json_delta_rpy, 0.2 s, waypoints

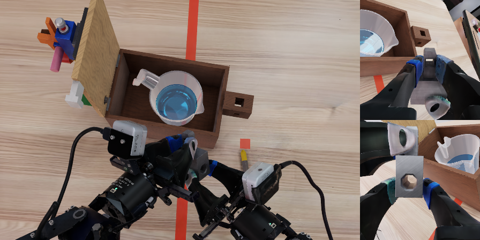R 217 -15 163, 65 74 -18, 59 -64 -49, 26. L 251 -4 195, 71 -60 -36, -33 -75 58, 14. Camera 128 1 819, 24 1 -97, 6 -100 0

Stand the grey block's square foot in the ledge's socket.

{"right": {"position": {"x": -0.7, "y": -0.7, "z": 0.3}, "rotation": {"roll": -0.6, "pitch": 0.4, "yaw": -0.2}, "grip": 0.38}, "left": {"position": {"x": 1.0, "y": -0.3, "z": 0.9}, "rotation": {"roll": -0.2, "pitch": 0.1, "yaw": 0.1}, "grip": 0.00}}
